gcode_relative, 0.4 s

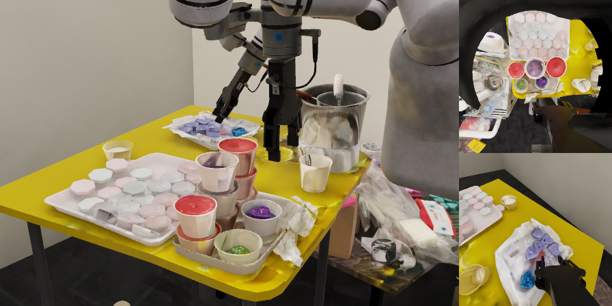R 581 -173 42, 41 31 -86, 70 -71 9, 43. L 195 186 167, -6 -3 -100, 4 -100 3, 60. Camera -139 820 462, 52 -75 -40, -82 -57 0

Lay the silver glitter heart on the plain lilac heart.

T1 G91 G1 X0.0 Y-0.1 Z-10.5 A0.0 B0.0 C0.0 S42.8
T2 G91 G1 X0.0 Y0.0 Z0.0 A0.0 B0.0 C0.0 S61.9
